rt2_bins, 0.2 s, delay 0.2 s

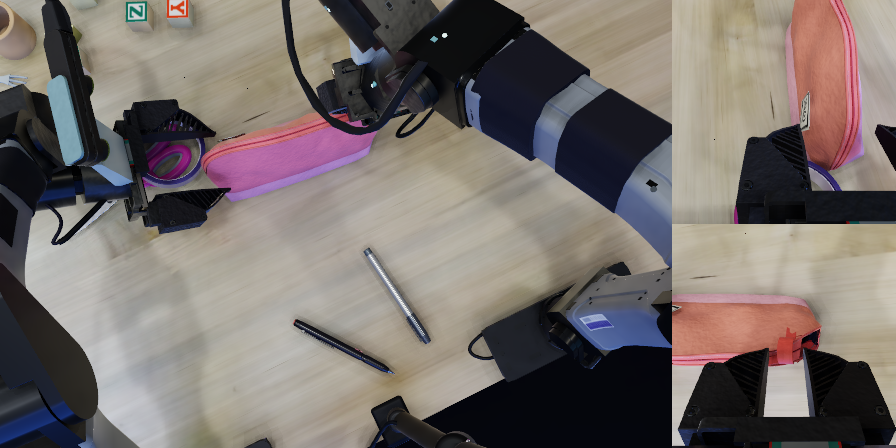R 346 -125 105, 28 13 -95, -12 -98 -17, 33. L 361 59 65, -16 -87 -46, -99 17 2, 72. Camera 149 -2 764, 11 -5 -99, -43 -90 0

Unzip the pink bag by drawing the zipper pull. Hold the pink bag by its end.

0 129 128 128 128 128 128 170 128 128 128 128 128 128 67
